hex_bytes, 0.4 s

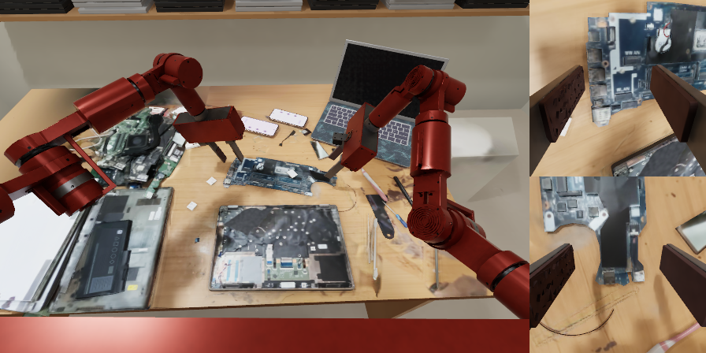R 190 540 476, -33 94 12, 30 -1 95, 65. L -97 541 507, 33 94 6, 92 -31 -24, 51. Base. Head 0 52. Camera 605, 0 78 63, 100 0 0

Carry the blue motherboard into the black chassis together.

83C7768BC85E7E77CE51C80080080080080080078C8017FF806800800
